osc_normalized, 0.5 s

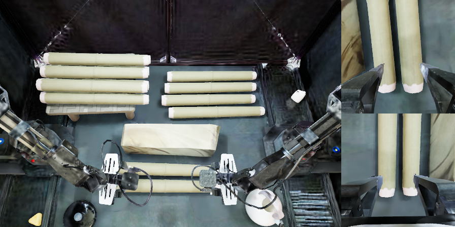R -127 -140 97, 18 40 -90, 98 -1 20, 50. L -123 153 89, 14 -40 -90, -98 9 -19, 55. Camera -303 17 959, 44 -2 -90, -1 -100 2

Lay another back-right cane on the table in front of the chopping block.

[0.711, -0.485, 0.183, 0.001, 0.036, 0.029, -0.51, 0.683, -0.514, 0.191, 0.145, 0.022, 0.049, -0.67]
